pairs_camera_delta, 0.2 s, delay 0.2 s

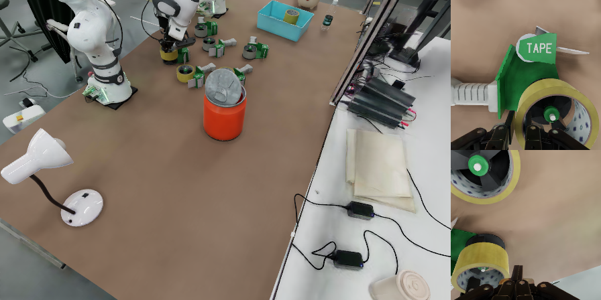R -308 -519 1251, -49 31 81, -66 47 -58, 0. L -318 -594 1372, -6 58 81, 6 81 -58, 18. Camera 863, 6 -58 -81

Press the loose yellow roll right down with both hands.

R: position x=-3 y=-9 z=+15 rotation rx=+0.1 ry=-0.1 rz=+0.0 | L: position x=+2 y=-17 z=-26 rotation rx=-3.8 ry=-0.2 rz=-0.3 grip=+3
